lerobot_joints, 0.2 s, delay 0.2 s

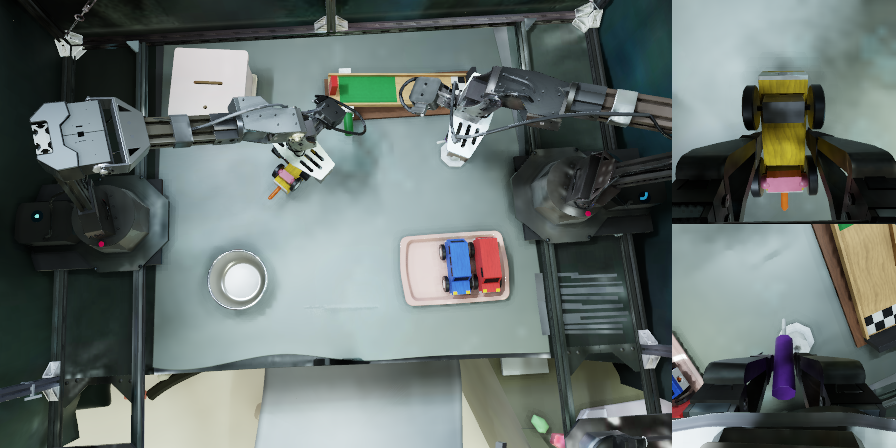R joints -24 -17 34 0 70 1, 102 -229 143, 3 4 -100, 91 -42 1, 17. L joints 14 17 12 0 61 -32, 90 86 48, -1 2 -100, -71 -71 0, 36. Camera -213 25 1029, 18 -1 -98, -6 -100 0
{"right_j1.pos": -24.5, "right_j2.pos": -16.9, "right_j3.pos": 33.9, "right_j4.pos": 0.2, "right_j5.pos": 69.8, "right_j6.pos": 1.5, "right_grip.pos": 28, "left_j1.pos": 13.5, "left_j2.pos": 17.0, "left_j3.pos": 12.3, "left_j4.pos": -0.1, "left_j5.pos": 61.4, "left_j6.pos": -32.4, "left_grip.pos": 61}

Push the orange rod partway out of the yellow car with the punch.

{"right_j1.pos": -29.7, "right_j2.pos": -4.7, "right_j3.pos": 23.1, "right_j4.pos": 1.1, "right_j5.pos": 90.2, "right_j6.pos": 0.7, "right_grip.pos": 0, "left_j1.pos": 14.2, "left_j2.pos": 15.7, "left_j3.pos": 12.0, "left_j4.pos": -0.1, "left_j5.pos": 61.2, "left_j6.pos": -59.0, "left_grip.pos": 0}
